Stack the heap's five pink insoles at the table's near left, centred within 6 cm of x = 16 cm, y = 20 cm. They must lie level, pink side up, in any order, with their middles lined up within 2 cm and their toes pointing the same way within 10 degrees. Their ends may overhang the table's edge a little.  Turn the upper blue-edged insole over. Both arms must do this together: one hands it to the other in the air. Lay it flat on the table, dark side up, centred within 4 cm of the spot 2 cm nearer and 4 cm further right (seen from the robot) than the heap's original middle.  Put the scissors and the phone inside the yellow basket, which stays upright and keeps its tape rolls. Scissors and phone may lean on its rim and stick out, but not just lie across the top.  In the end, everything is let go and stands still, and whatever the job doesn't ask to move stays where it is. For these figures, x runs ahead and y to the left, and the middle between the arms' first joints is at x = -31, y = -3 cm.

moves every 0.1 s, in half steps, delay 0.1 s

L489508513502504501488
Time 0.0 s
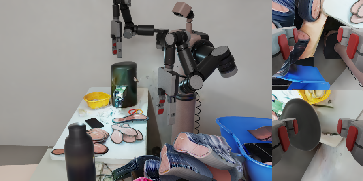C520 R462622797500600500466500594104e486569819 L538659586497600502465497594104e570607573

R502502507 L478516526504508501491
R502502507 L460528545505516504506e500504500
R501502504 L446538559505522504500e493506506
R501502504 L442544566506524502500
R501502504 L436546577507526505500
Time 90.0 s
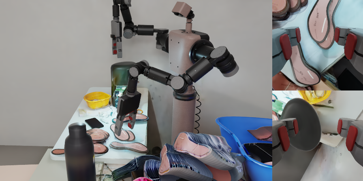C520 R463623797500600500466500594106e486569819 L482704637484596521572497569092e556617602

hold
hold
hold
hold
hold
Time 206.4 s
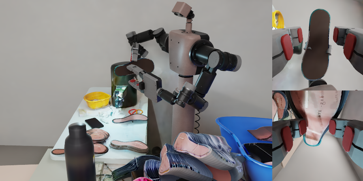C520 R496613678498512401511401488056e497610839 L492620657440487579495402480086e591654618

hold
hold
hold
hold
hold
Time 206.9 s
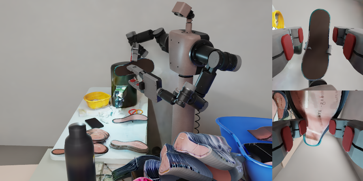C520 R496613678498512401511401488056e497610839 L492620657440487579495402480086e591654618

hold
hold
hold
hold
hold
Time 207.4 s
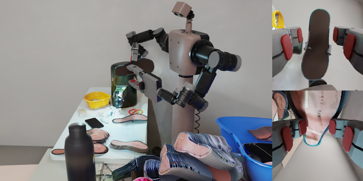C520 R496613678498512401511401488056e497610839 L492620657440487579495402480082e591654618

hold
hold
hold
hold
hold
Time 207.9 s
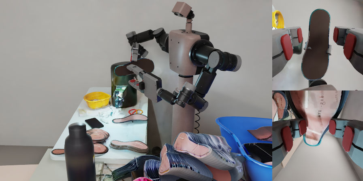C520 R496613678498512401511401488056e497610839 L492620657440487579495402480085e591654618

hold
hold
hold
hold
hold
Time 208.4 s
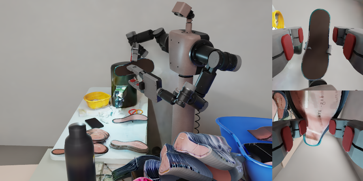C520 R496613678498512401511401488056e497610839 L492620657440487579495402480086e591654618

hold
hold
hold
hold
hold
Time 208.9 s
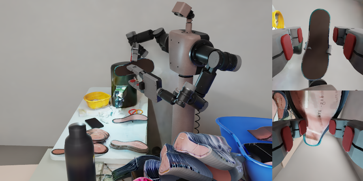C520 R496613678498512401511401488056e497610839 L492620657440487579495402480082e591654618

L500500500500500500505
hold
hold
hold
hold
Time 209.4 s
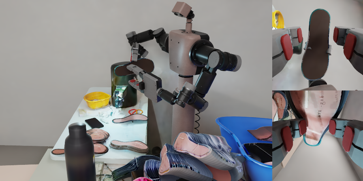C520 R496613678498512401511401488056e497610839 L492620657440487579495402480085e591654618

hold
L500500500500500500505
hold
hold
L500500500500500500506
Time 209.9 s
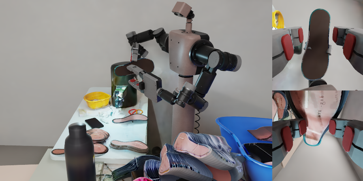C520 R496613678498512401511401488056e497610839 L492620657440487579495402480086e591654618

hold
hold
hold
hold
hold
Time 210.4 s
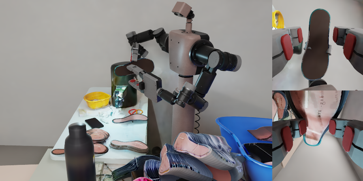C520 R496613678498512401511401488056e497610839 L492620657440487579495402480082e591654618

hold
hold
hold
hold
hold
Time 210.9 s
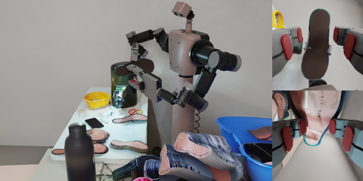C520 R496613678498512401511401488056e497610839 L492620657440487579495402480085e591654618

hold
hold
hold
hold
hold
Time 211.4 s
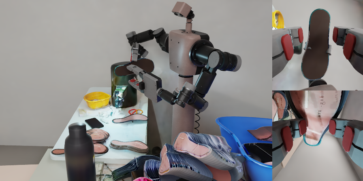C520 R496613678498512401511401488056e497610839 L492620657440487579495402480086e591654618

hold
hold
hold
hold
hold
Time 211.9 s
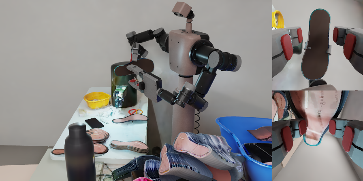C520 R496613678498512401511401488056e497610839 L492620657440487579495402480082e591654618

hold
hold
hold
hold
hold
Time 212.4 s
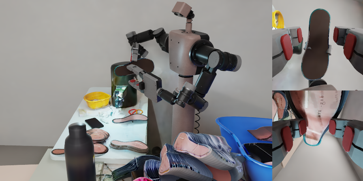C520 R496613678498512401511401488056e497610839 L492620657440487579495402480085e591654618

hold
hold
hold
hold
hold
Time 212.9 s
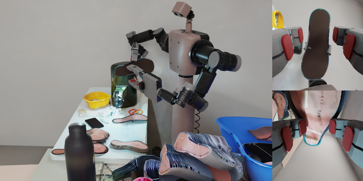C520 R496613678498512401511401488056e497610839 L492620657440487579495402480086e591654618

hold
hold
hold
hold
hold
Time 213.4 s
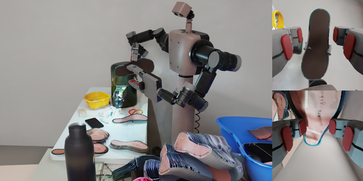C520 R496613678498512401511401488056e497610839 L492620657440487579495402480083e591654618

hold
hold
hold
hold
hold
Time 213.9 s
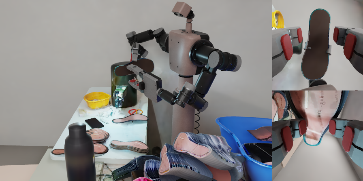C520 R496613678498512401511401488056e497610839 L492620657440487579495402480085e591654618

hold
hold
hold
hold
hold
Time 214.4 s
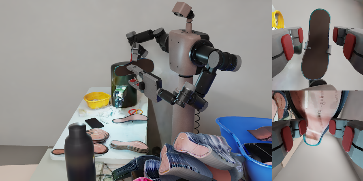C520 R496613678498512401511401488056e497610839 L492620657440487579495402480086e591654618

hold
hold
hold
hold
hold
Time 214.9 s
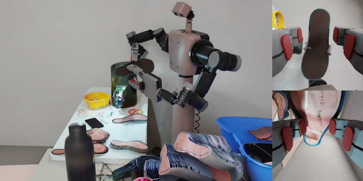C520 R496613678498512401511401488056e497610839 L492620657440487579495402480083e591654619

hold
hold
L492496516503500503500
L483490530508500507500
L478488537506502507500
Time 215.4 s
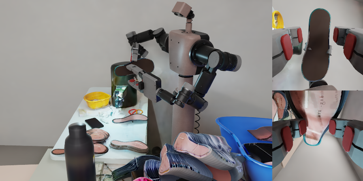C520 R496613678498512401511401488056e497610839 L490619660440484578498402478086e590653620

L475490540
L474492537
L477490534e503504503
L482492525e511508493
L491498520
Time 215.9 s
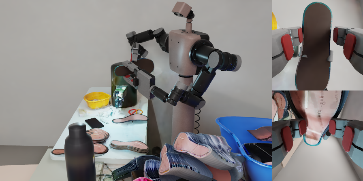C520 R496613678498512401511401488056e497610839 L484617669441481578500403477083e588653625

L496498511502500501466
L499500504502500501462
L500500500500500500507e505504493
hold
L500502500500500500507
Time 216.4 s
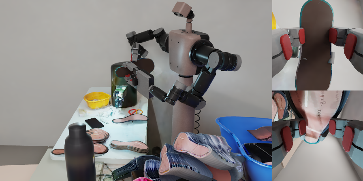C520 R496613678498512401511401488056e497610839 L483617670441481578499403476048e589653625

L500500500500500500506
hold
hold
hold
hold
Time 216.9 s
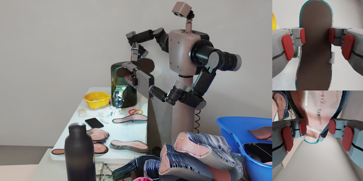C520 R496613678498512401511401488056e497610839 L483617670441481578499403476047e589653624

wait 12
R500498500500500500526
R500500500500500500526
R500500500500500500508
hold
hold
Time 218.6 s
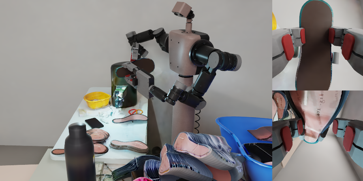C520 R496613678498512401511401488081e499608842 L483617670441481578499403476047e589653624

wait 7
R501498520
R500496540
R498494565
R498490582
R495496566
R489498547
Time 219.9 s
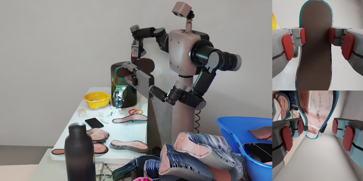C520 R496611694499512401511401488081e506598853 L483617670441481578499403476047e589653624

R496500524
R498500506
hold
hold
hold
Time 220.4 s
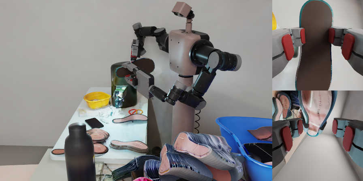C520 R496611697498512401511401488081e510595857 L483617670441481578499403476047e588653622

hold
L498514499491502501500
L496526499483504500500
L492546499467510503500
L490560498457512506500e463476420
L489570496452514504500e460468424
L491574497447516504500
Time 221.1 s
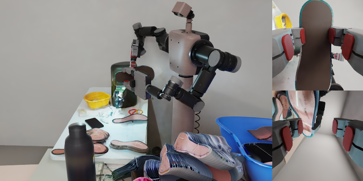C520 R496611697498512401511401488081e510595857 L481631670449506586501400508047e582648610

L487572495447514506500
L489574496447514506500
L488572498447516506500
L487574500447516506500
L488574498447516506500
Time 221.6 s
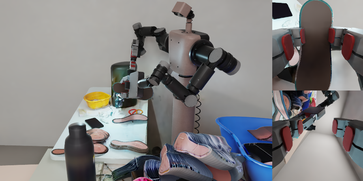C520 R496611697498512401511401488081e510595857 L478652669459547578511417555047e570636601

L490574498447516506500
L490574498447516506500
L489576500447516506500
L489578502449514505500
L489580502449514505500
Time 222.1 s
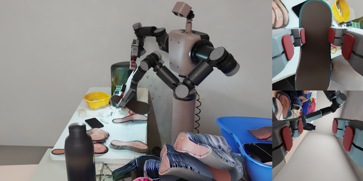C520 R496611697498512401511401488081e510595857 L475673668465578552524454586047e560626604

L488586509454514504500
L483596511458514504500
L483600513467510503500
L485600518474508501500
L491582514483506500500
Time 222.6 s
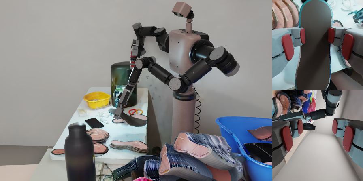C520 R496611697498512401511401488081e510595857 L470698670466591525534487593047e556623616

L494560511491504501500
L497546508
L501540503
L502530501
L502522501
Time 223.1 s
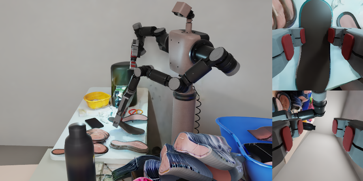C520 R496611697498512401511401488081e510595857 L469711672466592522536491593047e556625621

L500518500
L501518498
L501510498498500499531
L500502500498500499531
L499500502500500500508
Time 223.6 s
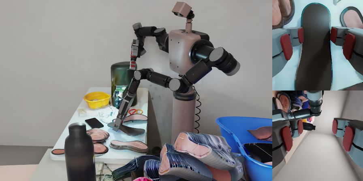C520 R496611697498512401511401488081e510595857 L469715672467592521536491593077e557626621

hold
hold
L500500500500500500506
hold
hold
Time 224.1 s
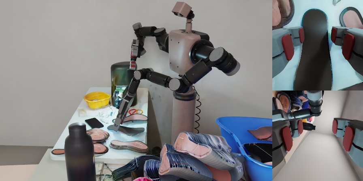C520 R496611697498512401511401488081e510595857 L469714672467592521536491593071e557625622

L500500500500500500506
hold
hold
hold
hold
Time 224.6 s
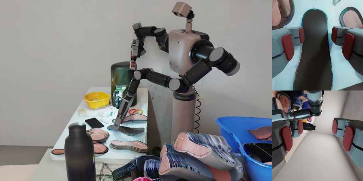C520 R496611697498512401511401488081e510595857 L469714672467592521536491593076e557625622

hold
hold
hold
hold
hold
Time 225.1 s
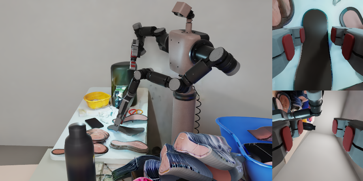C520 R496611697498512401511401488081e510595857 L469714672467592521536491593072e557625622

L500500500500500500506
hold
hold
L500500500500500500506
hold
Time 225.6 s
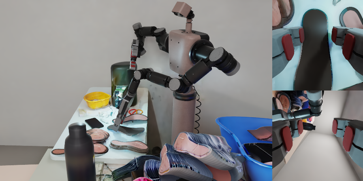C520 R496611697498512401511401488081e510595857 L469714672467592521536491593076e557625622

hold
L500500500500500500505
hold
hold
hold
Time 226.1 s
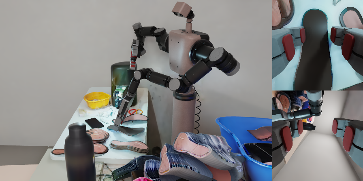C520 R496611697498512401511401488081e510595857 L469714672467592521536491593075e557625622

hold
hold
hold
L500500500500500500505
hold
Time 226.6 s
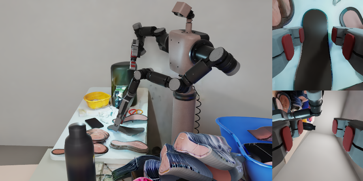C520 R496611697498512401511401488081e510595857 L469714672467592521536491593074e557625622

hold
L500500500500500500506
hold
hold
L500500500500500500505
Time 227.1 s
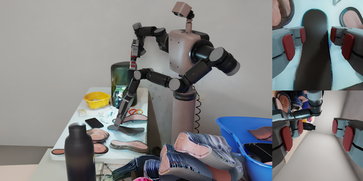C520 R496611697498512401511401488081e510595857 L469714672467592521536491593076e557625622

hold
hold
hold
L500500500500500500505
hold
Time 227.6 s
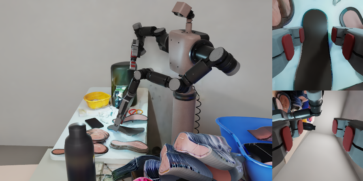C520 R496611697498512401511401488081e510595857 L469714672467592521536491593074e557626622

hold
L508480496500500500505
L514462490
L524434486502504505478e513522475
L539418476502508505482e517528466
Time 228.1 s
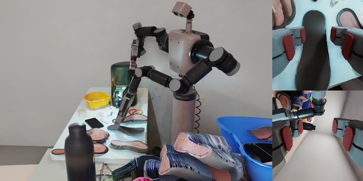C520 R496611697498512401511401488081e510595857 L472706670466591522537492593042e559628617

L551418470504518512509
L562430459504526518500
L565430462505530521500
L566434458505532521500
L559438462506528519506e549526441
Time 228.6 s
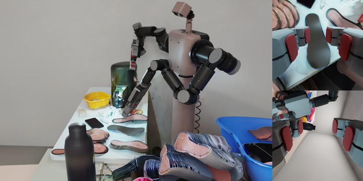C520 R496611697498512401511401488081e510595857 L489685661459584535560496580053e568637601

L554446464505524517500e543516452
L538464471502516511500
L526476482502510507500
L512488491501506503506
L501498496
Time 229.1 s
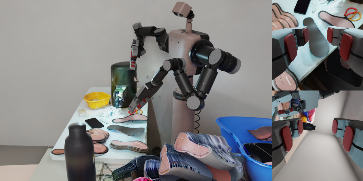C520 R496611697498512401511401488081e510595857 L498676655457579544571499570052e576640591

hold
hold
L500500500500500500505
hold
hold
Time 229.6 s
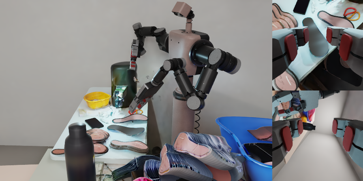C520 R496611697498512401511401488081e510595857 L498676655457579544571499570046e576640591

L500500500500500500505
L500500500500500500505
hold
hold
L500500500500500500506
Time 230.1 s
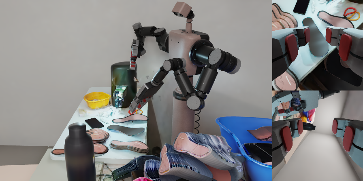C520 R496611697498512401511401488081e510595857 L498676655457579544571499570051e576640591

hold
hold
hold
L500500500500500500508
hold
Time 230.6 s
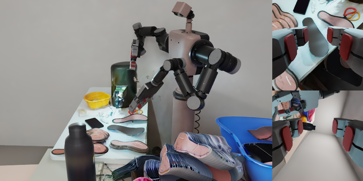C520 R496611697498512401511401488081e510595857 L498676655457579544571499570052e576640591

hold
hold
L500500500500500500506
hold
hold
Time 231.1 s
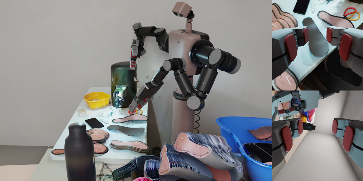C520 R496611697498512401511401488081e510595857 L498676655457579544571499570046e576640591

L500500500500500500505
hold
hold
hold
L500500500500500500506
